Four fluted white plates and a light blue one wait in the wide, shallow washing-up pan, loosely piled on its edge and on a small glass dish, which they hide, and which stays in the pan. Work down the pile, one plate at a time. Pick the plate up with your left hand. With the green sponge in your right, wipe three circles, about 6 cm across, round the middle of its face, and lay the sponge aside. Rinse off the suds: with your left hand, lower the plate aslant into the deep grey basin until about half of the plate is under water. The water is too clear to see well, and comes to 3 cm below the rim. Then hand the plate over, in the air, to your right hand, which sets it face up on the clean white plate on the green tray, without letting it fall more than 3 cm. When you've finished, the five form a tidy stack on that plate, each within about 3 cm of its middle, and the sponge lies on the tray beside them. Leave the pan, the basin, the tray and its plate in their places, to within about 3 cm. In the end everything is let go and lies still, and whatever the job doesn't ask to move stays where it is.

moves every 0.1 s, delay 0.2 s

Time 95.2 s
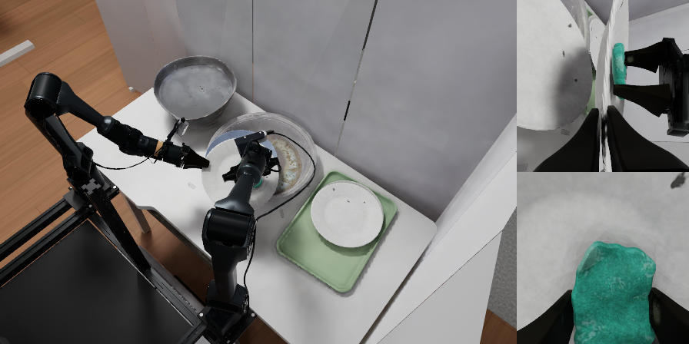C556 R488756421489593536594497535056 L460750425593536489531410469006

R467498498 L500501497
R470501488
R483506478
R493509472 L501499502
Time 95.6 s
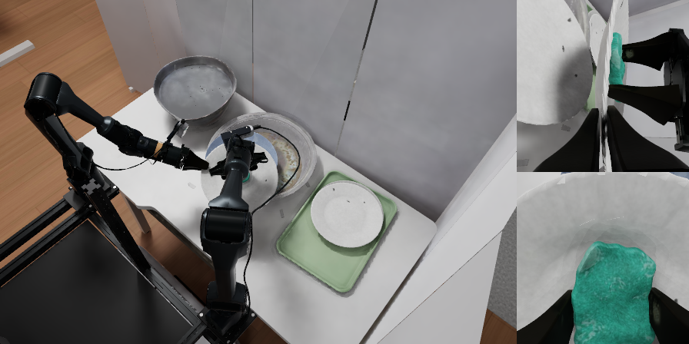C556 R479755422490593537594497534056 L460751424592536487531411467006

R509510473 L501499504
R520511476500500499490 L501499505
R531508488 L501499505499497500495
R538506498 L501499504
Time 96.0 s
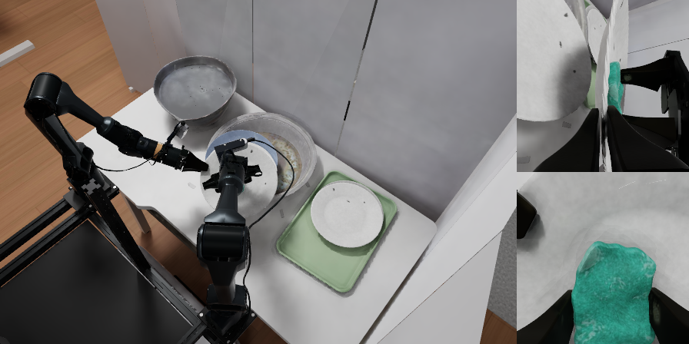C556 R476758413490592538594496534056 L460751422592537485530411465006

R528504502 L501499503
R523501510
R519498517
R520497520
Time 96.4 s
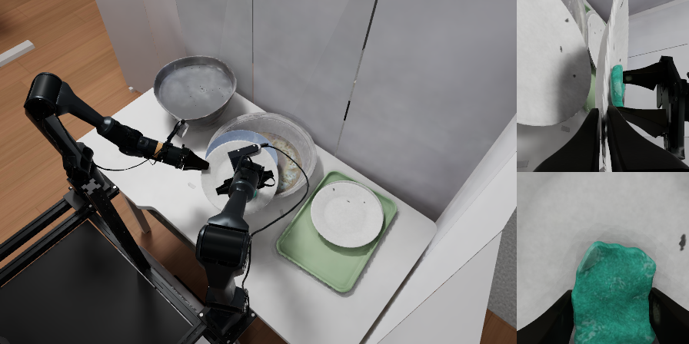C556 R485759410490592538594497534056 L460750424593536488530411467006

R517497517 L499501498
R512496518 L499501496
R508494519503502499490 L499500496
R507493520503502499490 L499500497
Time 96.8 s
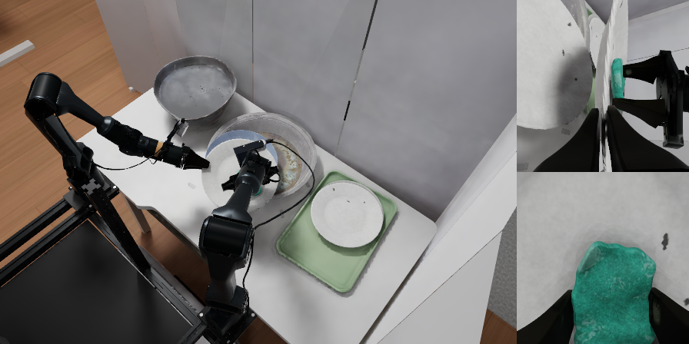C556 R488759413489593536594498535056 L460751425593536489531411468006

R506493520503502499490 L499500496
R506493519503502498490 L499501496
R505494518503502498490 L500501497
R504494518503501498490 L500501498
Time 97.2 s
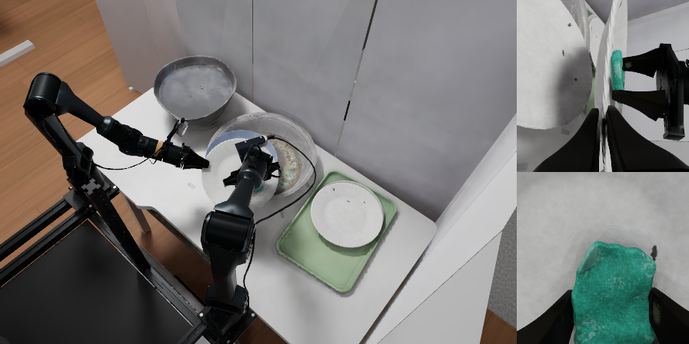C556 R489758416488593536594499534056 L460750425593536489531411468006

R504494517503501499490
R503494515503501499490
R504495512503501499490
R503496511503502499490
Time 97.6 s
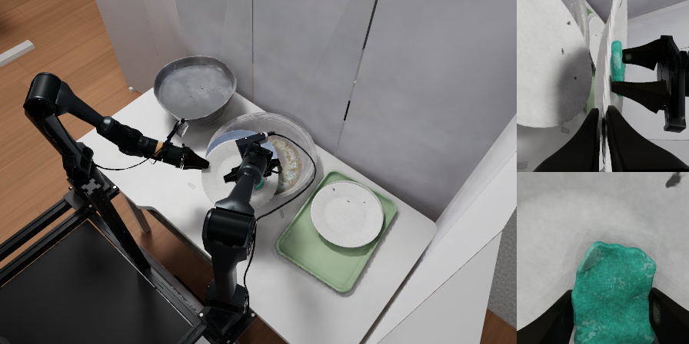C556 R490758419489593536594498534056 L460750424593536489531411468006

R503496510503502499490
R503496510503501499490
R503496510503501499490
R503497509503501499490
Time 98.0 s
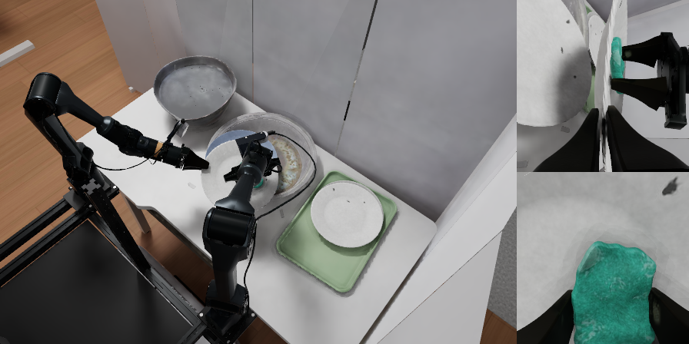C556 R490758419489593536594498534056 L460750424592536488531411467006

R503498507
R502498506
R502498505
R502498503
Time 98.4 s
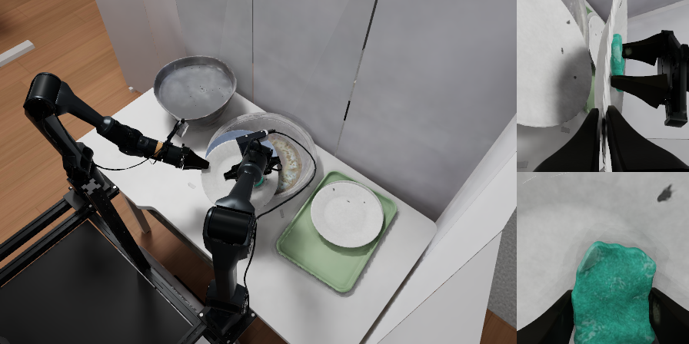C556 R490757420489592537594498533056 L460750424592536488531411467006

R502499502
hold
hold
R496490497
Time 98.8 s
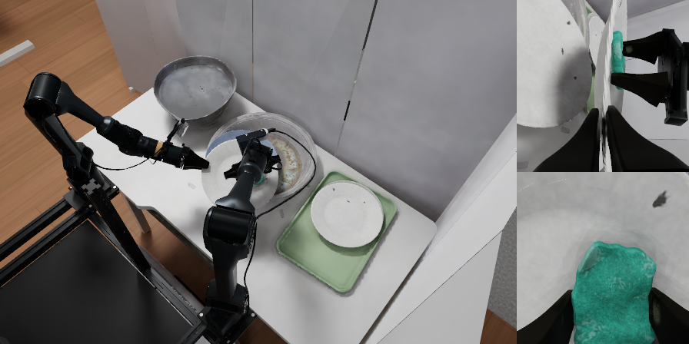C556 R490757422490592538594497533056 L460750424593536488531411467006

R490481494
R487473489
R484468483
R496475474496499501490 L497502510500496503495
R508484468494498500490 L494504519499492506495
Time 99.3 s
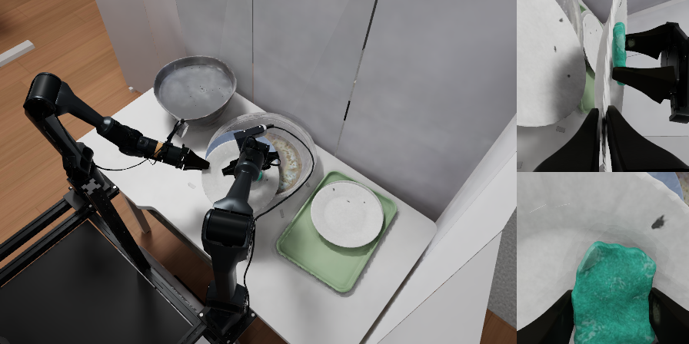C556 R489752422492591540594495532056 L461749423593533486527410467006

R520496464493498499490 L492501526498488507495
R528503463492497499490 L491500531497485508495
R528508463492497499490 L491500534497484508495
R526511463492496500490 L490500536496484509495
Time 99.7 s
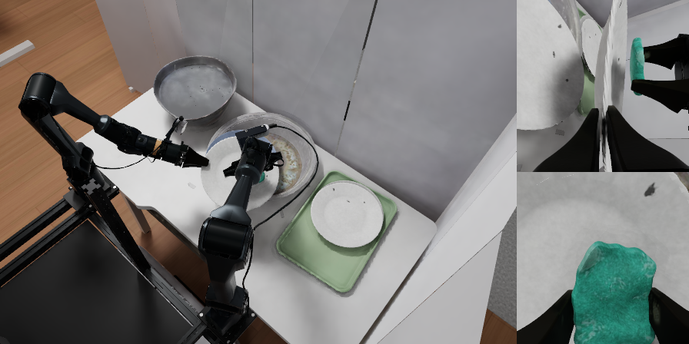C556 R493747416493592538594494533056 L460747425593534490530410467006

R525512463492496501490 L488499536496484510495
R526513463492496501490 L487498537496484510495
R514509472494497502490 L489502527496487508495
R513510473494497502490 L488502528496487508495
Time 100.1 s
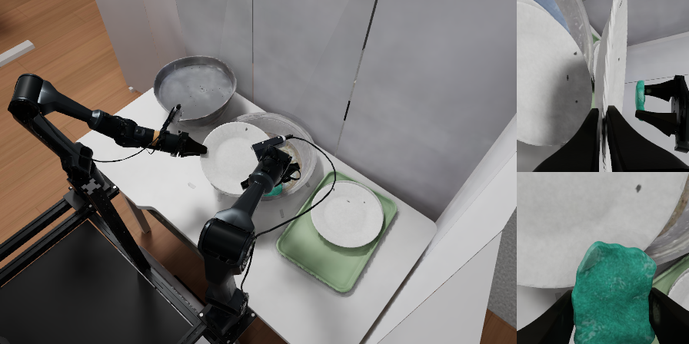C556 R505750407495595532594493535056 L458743434592539503538412473006

R516512471494497502490 L486500531495487508495
R521516467493497502490 L484498536494485509495
R512513473494497503490 L487501527495489508495
R511515474494497504490 L486501527495489508495
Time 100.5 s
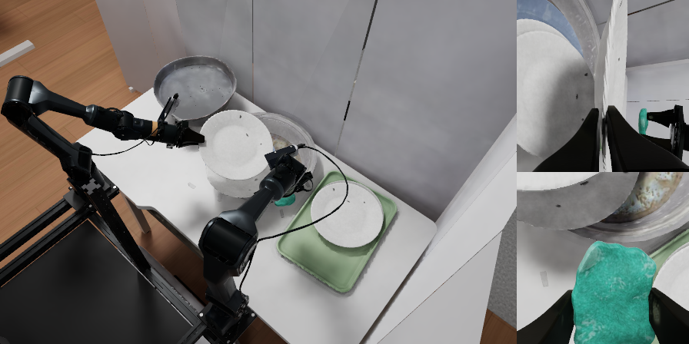C556 R514753400497596528593493536056 L456740443589544513545413480006

R515517472493497504490 L484500531494488508495
R519520469493496504490 L481497536493485509495
R510516475494497504490 L484500527493489507495
R510516475494497504490 L483500527492489507495
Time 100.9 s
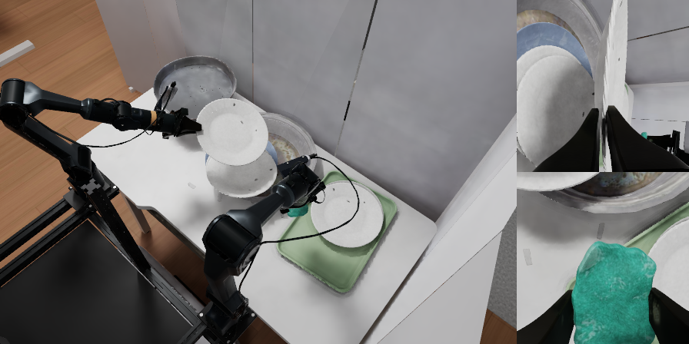C556 R524758392498597524592493538056 L453737453584549523552416487006

R513518474494497504490 L481500530492489508495
R519520470494497503490 L479497534492488508495
R511515477495497503490 L483500523493491506495
R512515477495497502490 L483500522493492506495
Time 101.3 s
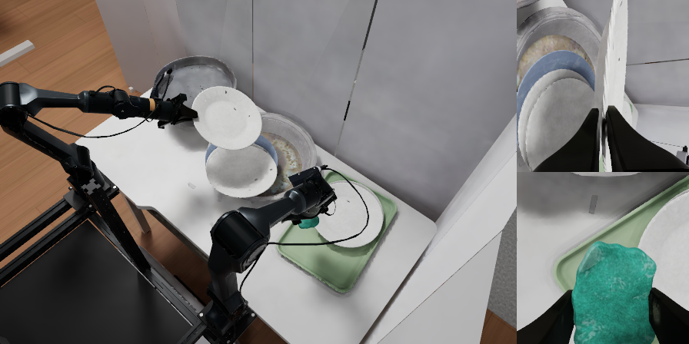C556 R531763385496598520592495539056 L449734463579554530557418498006

R516517475495497502490 L481500526492491507495
R521521472495496502490 L478498531491490508495
R514515478496497502490 L483501521492492506495
R514514479497497502490 L483504520491493506495
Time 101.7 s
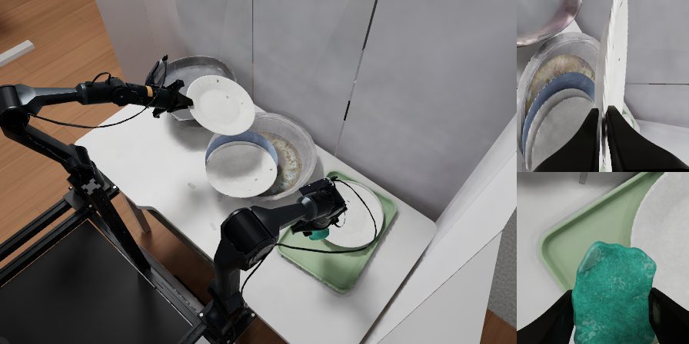C556 R537768379496599517591497541056 L446731471574557535560420504006

R517515478497497502490 L482506524490492507495
R521519474496497502490 L479505530489491507495
R513513480497497502490 L484506519490494506495
R512516481497497501490 L483507520490494506495
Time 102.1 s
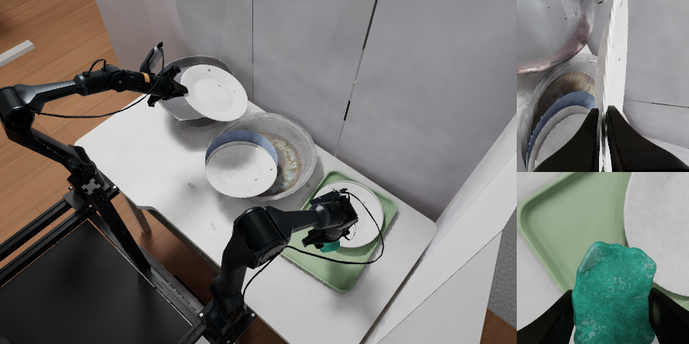C556 R545774373496599514590497542056 L441728481569561539562423512006

R514520480497497501490 L480507524489493506495
R516522479497497502490 L478507528488492506495
R510524482498498502490 L477510530487492506495
R504524487498498502490 L477513530486493506495
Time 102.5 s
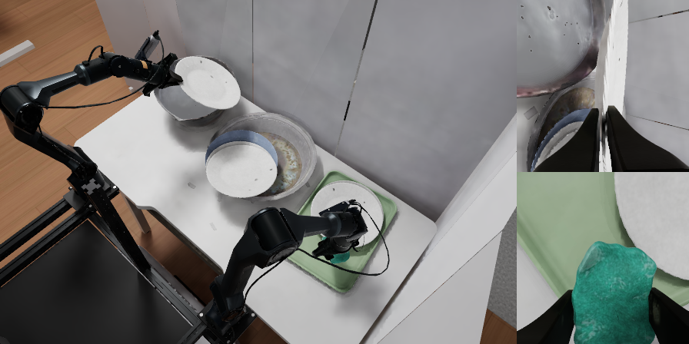C556 R552780367497599511590497544056 L436726490563566541564426520006

R500522491499498502490 L479515527487494506495
R494521494499498504490 L481517523487495506495
R490518495499499504490 L484518518487496505495
R489515495499499505490 L486519514488497504495
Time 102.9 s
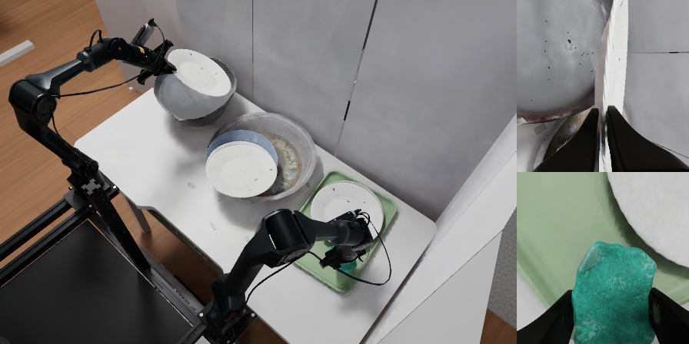C556 R557788364499599510589496545056 L430727503555572541566432531006

R488513496499500505490 L488518510488497504495
R488510497499499504490 L490515506489498503495
R488509497499500504490 L492513503490498502495
R488508497500500504490 L492513501491498502495
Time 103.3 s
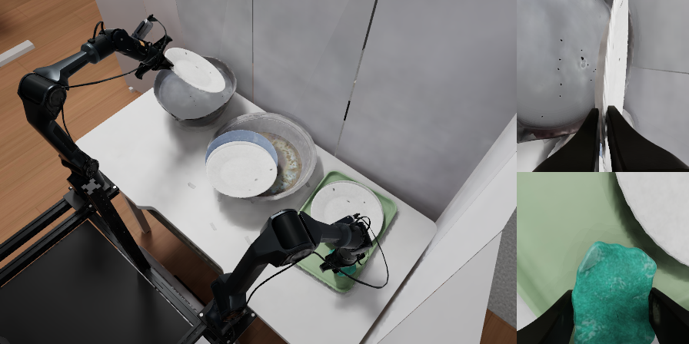C556 R557793363499600509589497546056 L426730510551577539568437537006

R488508498500500505490 L492513500491498502495
R487508498500499505490 L492513500491498502495
R487508498499500505490 L492514500491498502495
R488508497499500505490 L492514500491498502495
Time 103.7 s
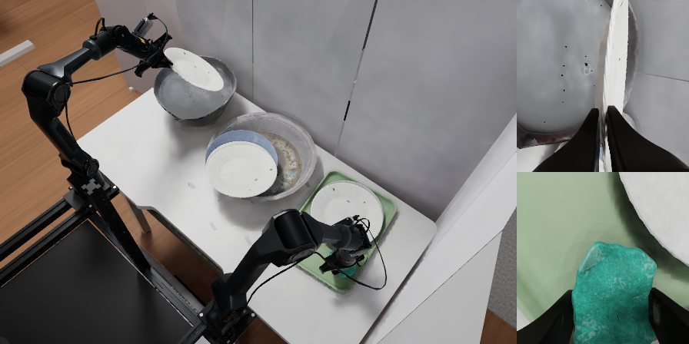C556 R557795363500600509589496546056 L425731513549579538568439539006

R487506497500500505490 L492513498492499502495
R487503497500500505490 L493511495492499501495
R487501498500500505490 L494509494493500501495
R487501497499500505514 L495509493493500501495
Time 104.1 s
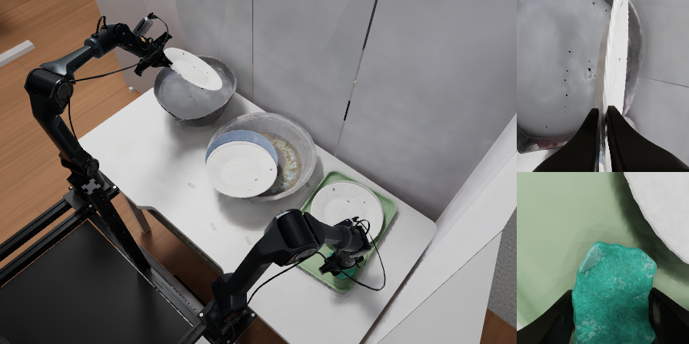C556 R557797363499600509589496546056 L424732515548580537568440542006

R488501497499500505512 L496509493493500501495
R488501497500500505508 L496509492493499500495
R489501498500500504500 L497507493494499500495
R491500498500500503500 L499505495496499500495
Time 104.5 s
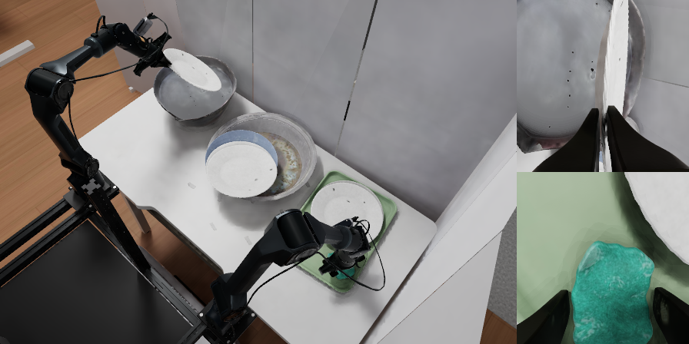C556 R557798363499600509589497546067 L424733515547581536569441542006

R494499499 L500504497497499500495
R497498499 L500503498
R499498500 L500502499
R501498500
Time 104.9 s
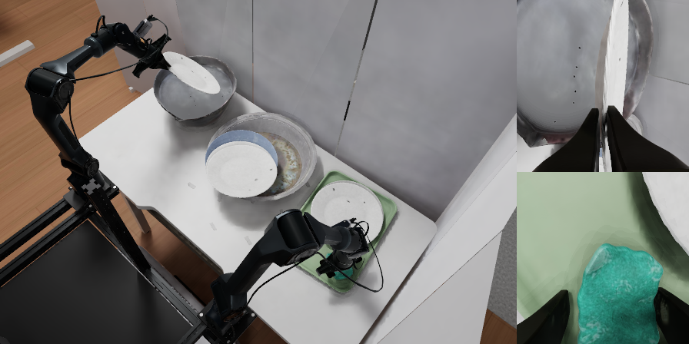C556 R555798362496600509589499546067 L423734514546582533569443544006

R501498500
R501498500
hold
hold
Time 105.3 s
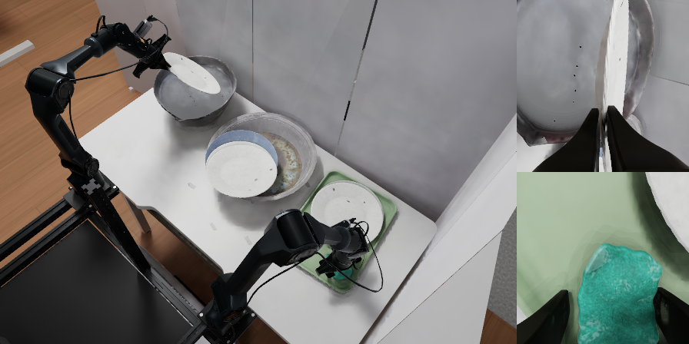C556 R554798362496599509589500546067 L423734513546582533569443545006

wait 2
R500494500 L500510501
R500488500 L499522502
R500482500 L498533505
R501479500 L498539508
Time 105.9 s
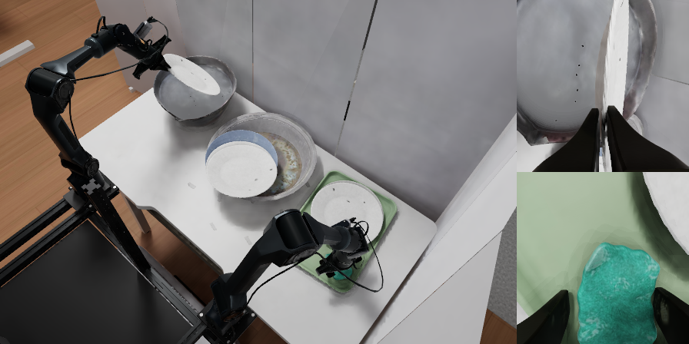C556 R554797362496599509589499546067 L423736513546583532569444546006

R502484500 L499528508
R504480500 L500523507503501499495
R504476500 L500521507503501499495
R503473501499500499473 L500523506503500500495
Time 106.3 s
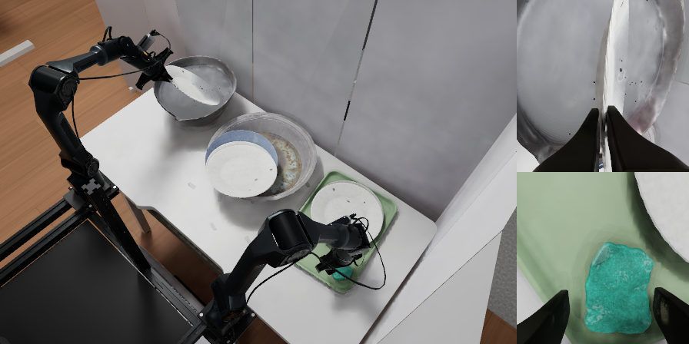C556 R553791363495599510588500547067 L422748513546584530569445547006

R502473502500500498473 L499525505
R498476510502500497486 L500516504
R493477517505499495500 L500507504
R488480527508499492500 L501500504
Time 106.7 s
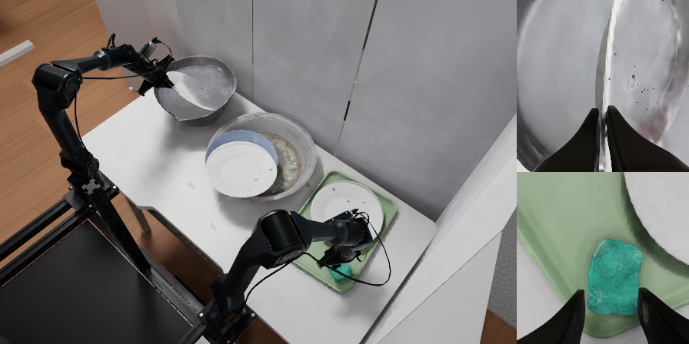C556 R553783363496599510588499547041 L422756514546583531569445547006

R482483534510499491500 L500498504
R482486539512499490500 L500487503
R483487540513499489500 L500476503
R483489539513499489500 L501462501
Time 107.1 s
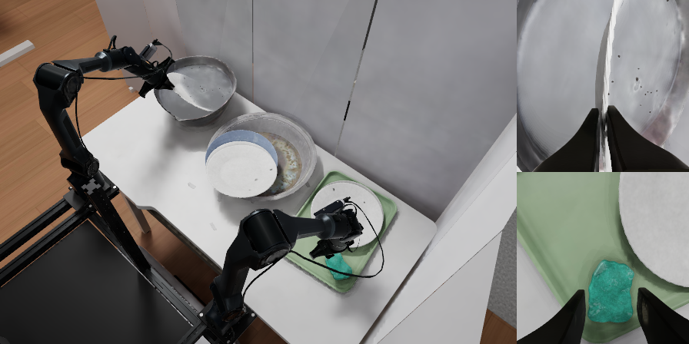C556 R548777370502598518587489549041 L422757514546583531569444547006

R484490537513499489500 L501453499
R490492528510500491500 L500460498
R490492527509500492500 L501461496
R489491528510499491500 L502459494501502500495
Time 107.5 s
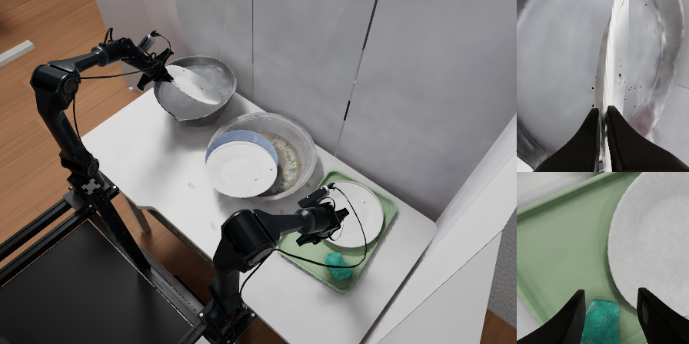C556 R542774382512594531584474548041 L422748515547583532568443547006

R489492525509499492500 L502461494
R489491525509500492500 L511462490502505497495
R489491526509499492500 L520465486503509495495
R489491526509499492500 L524468485503510494495
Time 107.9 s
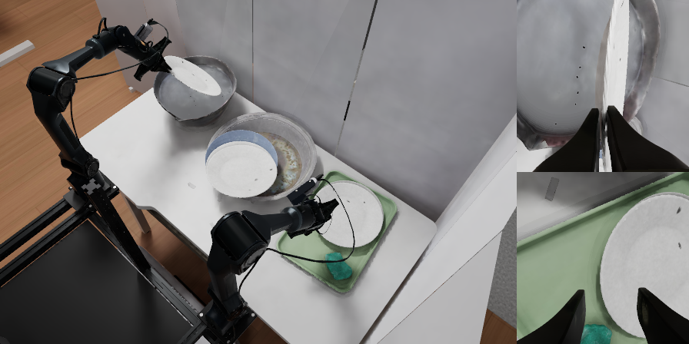C556 R537772389518590539581463546041 L423736514548582531568443546006

R489490526510500492500 L532475483502513492495
R488489526510500491500 L538481481502515491495
R488489525510500491500 L539486481502515491495
R488489525510500491500 L541495481501515492495
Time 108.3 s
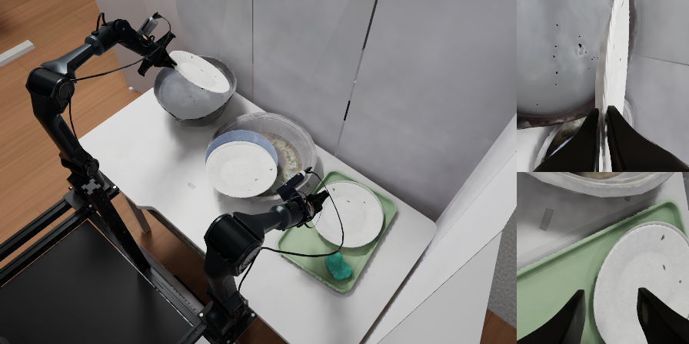C556 R532770398525584548576452543041 L432728509558577526568437537006

R488488524510500492500 L542500482501515493495
R488487524509500492500 L543503483501515493495
R493490518507500494500 L531500490502510494495
R493490518507500493500 L531500490502510494495
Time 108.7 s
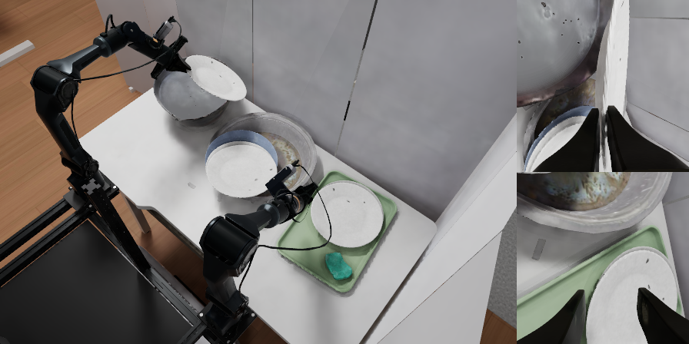C556 R527767404530578555572444540041 L444729503566574516568433528006

R490489519508500493500 L534501488502511493495
R487487522509501493500 L541504485502513493495
R491490517508501495500 L531502488502510494495
R491489517507501494500 L531502488502510494495
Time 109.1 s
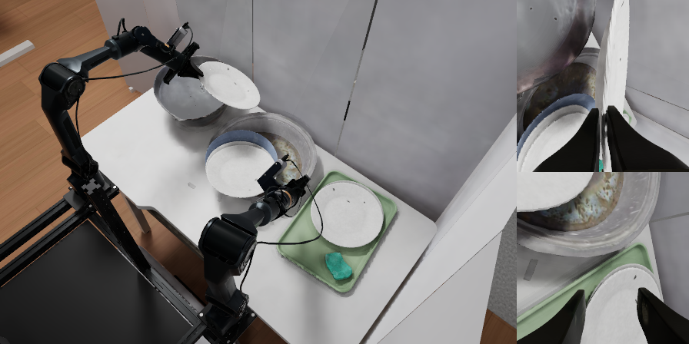C556 R523765410534572561567436538041 L454732498571570507567429520006

R488489519508501494500 L534503486502511493495
R485488522508500492500 L540505483502512493495
R491492516506500494500 L530502487502509494495
R490493515506500494500 L530502486502510494495
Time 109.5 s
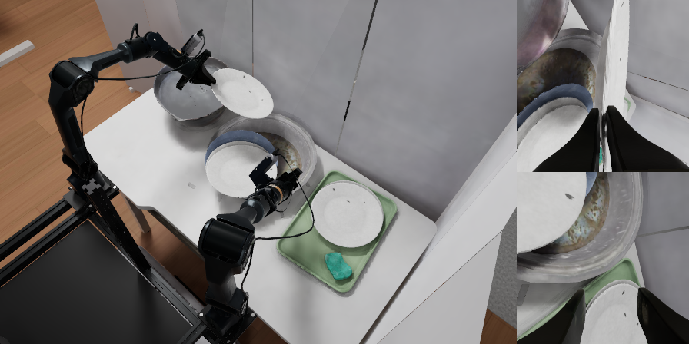C556 R519761416538564567563429532041 L464735494575566498565425513006

R487492517506500493500 L533503485502511493495
R483490521508500493500 L539505481502512492495
R489493516506501495500 L529503484501509494495
R489491516507501494500 L529503484501510494495
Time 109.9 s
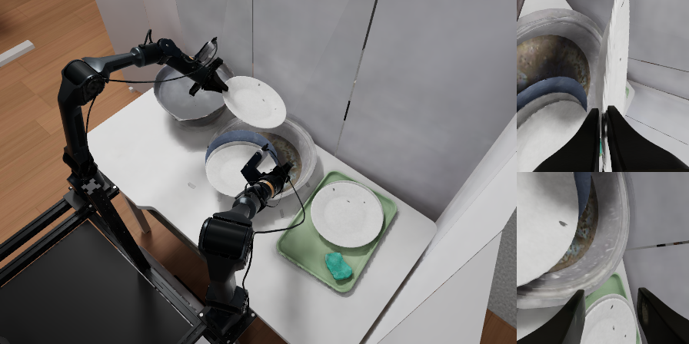C556 R513758422541556572557423528041 L475739488579561489562421505006

R486489518508501493500 L532503483502511493495
R483486522509501493500 L537506478502513491495
R489488517507502495500 L528503480501510493495
R490488516507502495500 L526502480501510493495
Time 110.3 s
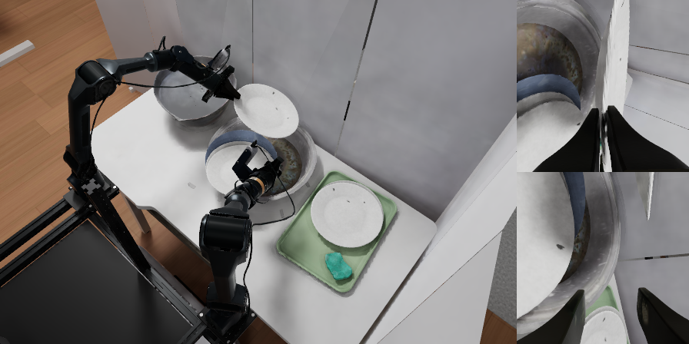C556 R509757425544550575552418525041 L484743484580557482558419499006

R491489515506501495500 L525501482501509493495
R490489515506501495500 L526501483501509493495
R491490513506501495500 L523500483501509494495
R493491511505501496500 L518498485501508495495
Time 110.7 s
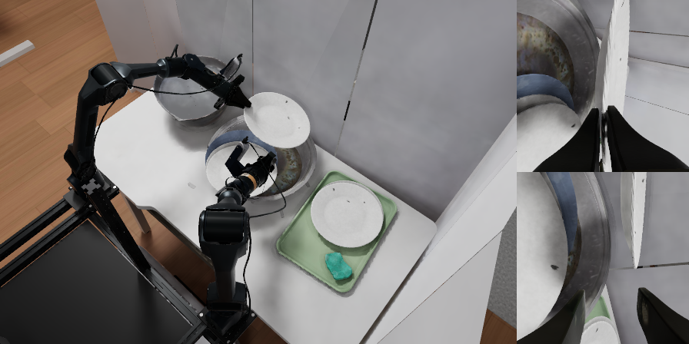C556 R505754429546544577548415520041 L492747479581553476553415494006

R494492510504500496500 L515496486500507495495
R495492510504500497500 L512495486500507495495
R496493509504500497500 L511495486500506495495
R496493509504501497500 L509495486500506496495
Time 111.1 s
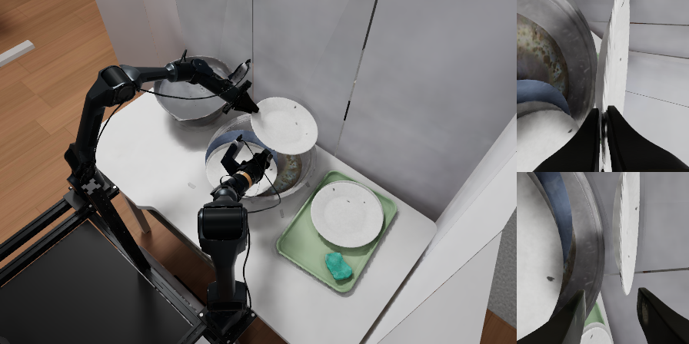C556 R503753431548540578545412517041 L497749476582550472550414490006

R496493508504501498500 L509494487500506496495
R495493508504501498500 L509494487500506496495
R496494508504500498500 L509494488500506496495
R497494507503500498500 L506493489499505496495
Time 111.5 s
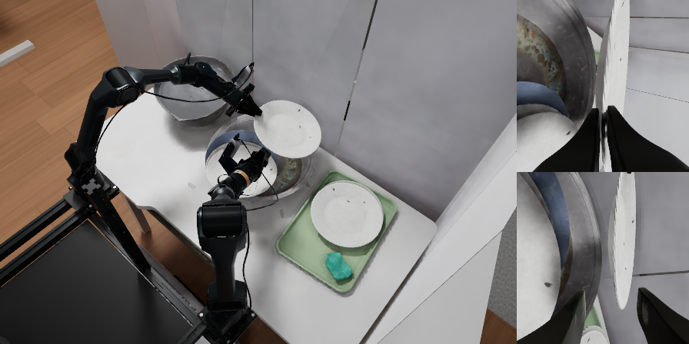C556 R502752433548538579544411516041 L500751474582549469548413489006

R498495506503501498500 L504492490499504497495
R498495507503500498500 L502491491499504497495
R499495506 L502491491500504498495
R499495506 L502491492500504498495
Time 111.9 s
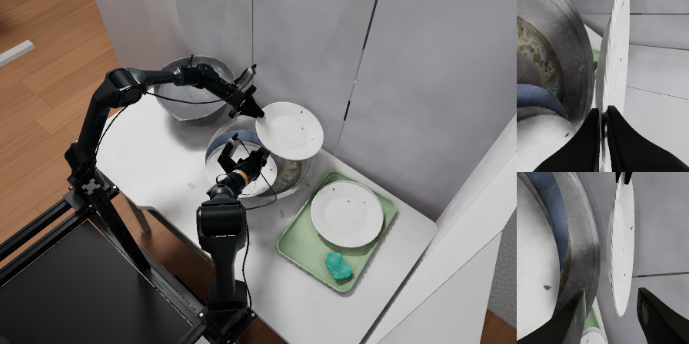C556 R501751433549537579543411515041 L501752473582548468546412488006

R499495505 L502491492500503498495
R499497503 L501493493500503498495
R499499502 L500495495
L500495498
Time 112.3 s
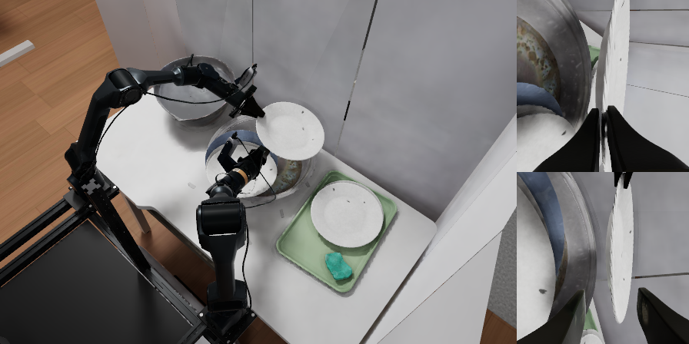C556 R501751434550535579542410514041 L502750472582547466545412487006

L500496500
L500497500
L500497500
L500498500
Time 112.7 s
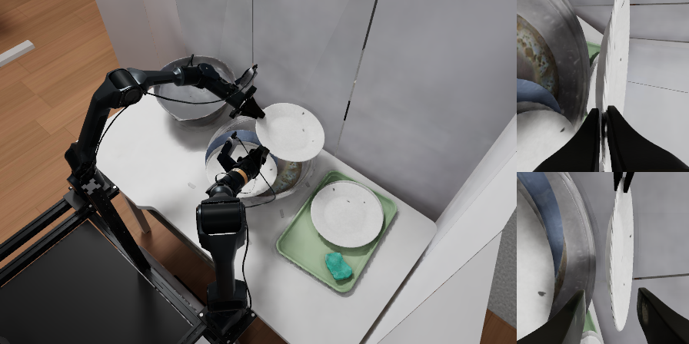C556 R501750435549534580541410513041 L502750471582546465544411487006

hold
hold
hold
hold
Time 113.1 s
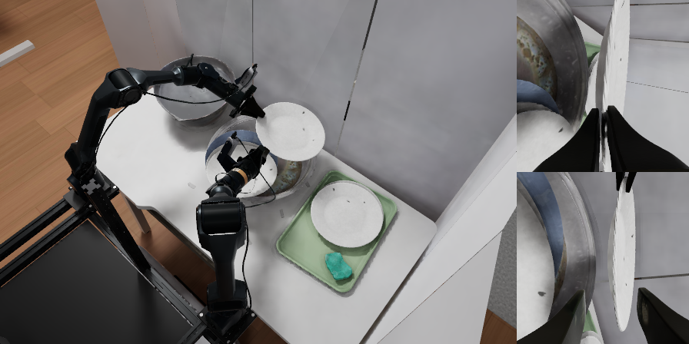C556 R501750435549534580542410513041 L502749471582546465544411487006

hold
R506500508499500500500
R510501514498500500500
R509502513
R509506512497499499500
R508507511497499499500
R508507511497499499500
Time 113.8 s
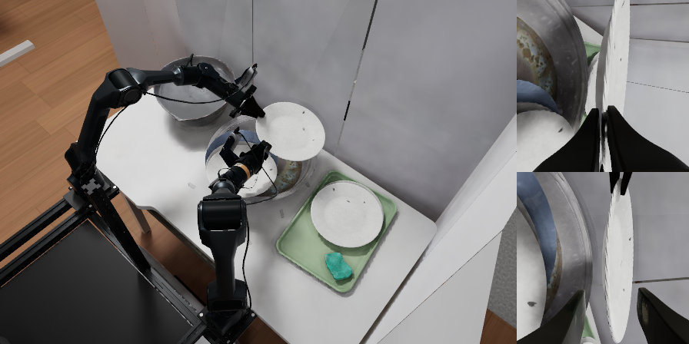C556 R503750439550534580542410513041 L502749471582546465544411487006

R506506507
R505505506
R505506505
R505506506
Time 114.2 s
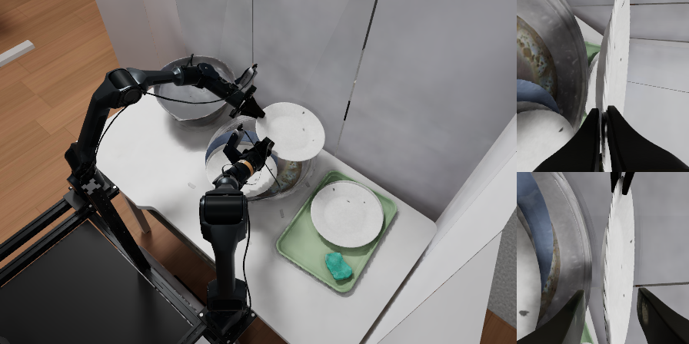C556 R505751442550535580541410514041 L502749471582546465544411487006

R505506506
R505506506
R504505504499500501460
R503504501499500501460
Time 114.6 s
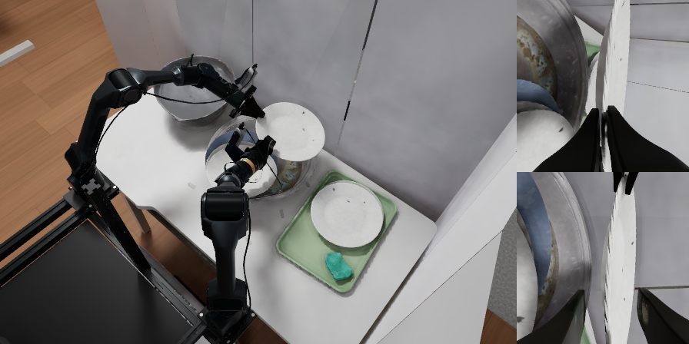C556 R507752444550535580540410515041 L502749471582546465544411487006

R501503500499500501475
R501502499499500501495
R502501499
R502501499
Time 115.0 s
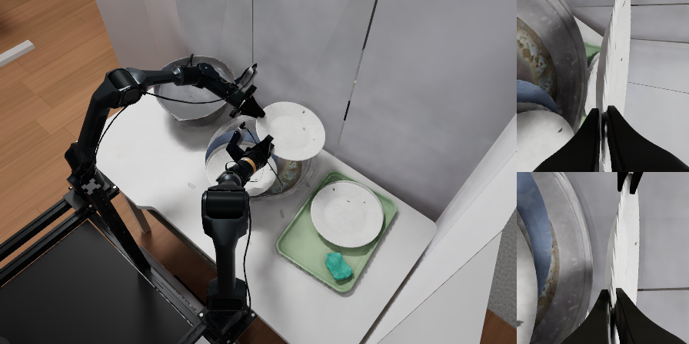C556 R507753445549535579540410515005 L502749471582545465544411487006

hold
hold
hold
hold
hold
